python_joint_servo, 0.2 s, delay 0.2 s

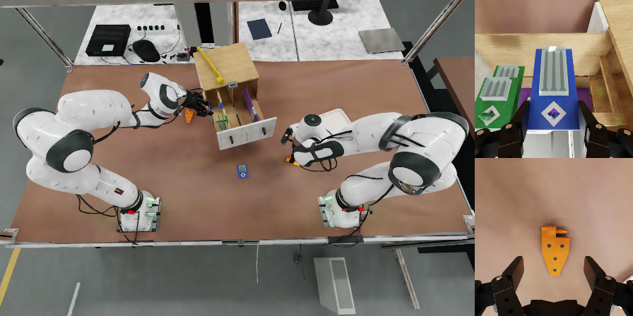R joints 23 -14 23 -169 15 156 -29, 241 -303 68, 0 0 -100, 88 -48 0, 78. L joints -26 -8 -13 -141 -65 152 -90, 426 144 255, 17 -63 -76, 96 26 0, 56. Camera -274 -8 1192, 41 1 -91, -1 -100 -2
right.servo_j([0.397, -0.244, 0.409, -2.946, 0.256, 2.719, -0.501])
right.gripper.move(0.078)
left.servo_j([-0.449, -0.138, -0.224, -2.456, -1.129, 2.660, -1.573])
left.gripper.move(0.056)

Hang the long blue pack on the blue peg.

left.servo_j([-0.450, -0.122, -0.231, -2.437, -1.079, 2.655, -1.631])
left.gripper.move(0.016)
